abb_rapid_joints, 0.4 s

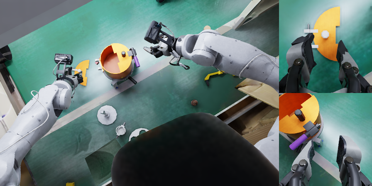R joints -20 -27 14 -105 -16 -3 27, 510 -144 241, 57 60 -56, 72 -70 -1, 40. L joints 5 -53 25 -75 -6 11 -14, 565 184 77, 56 -28 -78, -44 -90 1, 35. Camera 192 19 1037, 18 -7 -98, -37 -93 0
T_ROB_R: MoveAbsJ [-20.2,-27.4,14.2,-105.5,-16.1,-2.8,27.2], vmax, fine, tool0;
T_ROB_R: g_MoveTo 39.5;
T_ROB_L: MoveAbsJ [5.0,-52.9,24.8,-75.4,-6.3,11.3,-14.4], vmax, fine, tool0;
T_ROB_L: g_MoveTo 35.2;

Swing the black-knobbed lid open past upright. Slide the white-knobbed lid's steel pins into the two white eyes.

T_ROB_R: MoveAbsJ [-18.5,-37.1,13.1,-113.6,-17.4,27.9,37.8], vmax, fine, tool0;
T_ROB_R: g_MoveTo 40.1;
T_ROB_L: g_MoveTo 36.4;
